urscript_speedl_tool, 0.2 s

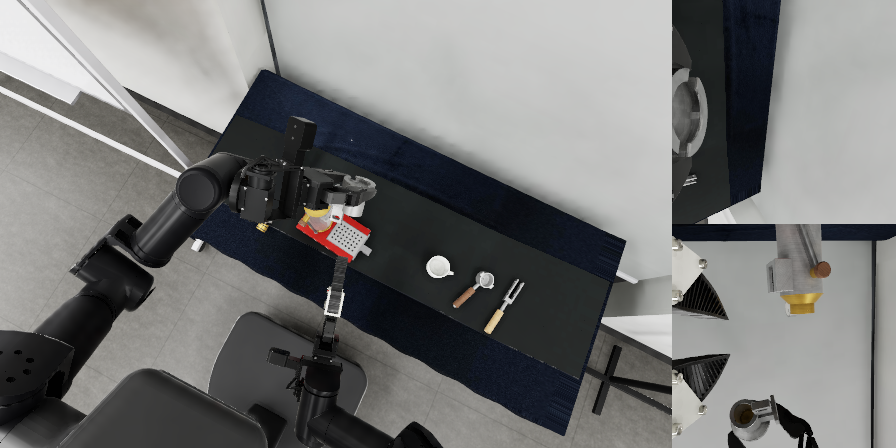R 9 951 147, 20 -15 97, 2 -99 -16, 36. L 49 784 286, 74 61 28, 64 -51 -58, 68. Camera 1174, -1 97 25, 100 1 0

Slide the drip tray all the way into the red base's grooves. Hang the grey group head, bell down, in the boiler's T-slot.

speedl(in_tool([0.036, 0.076, 0.017, -0.61, 0.17, -0.26]), a=5) # right
rq_move(145) # right
speedl(in_tool([0.000, -0.004, 0.000, 0.00, 0.00, 0.00]), a=5) # left
rq_move(172) # left
